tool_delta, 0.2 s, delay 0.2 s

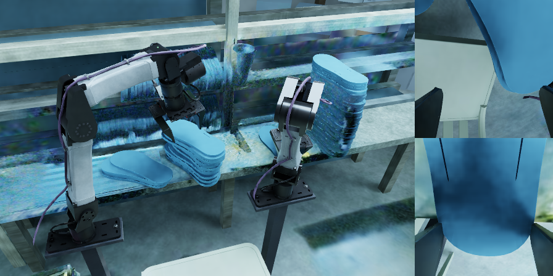R 309 757 878, -11 93 34, 95 0 30, 78. L -67 551 752, 7 96 28, 86 -20 47, 86. Camera 780, 0 61 79, 100 0 0

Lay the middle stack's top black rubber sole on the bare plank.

R502498502501503499473 L479537517505497485501
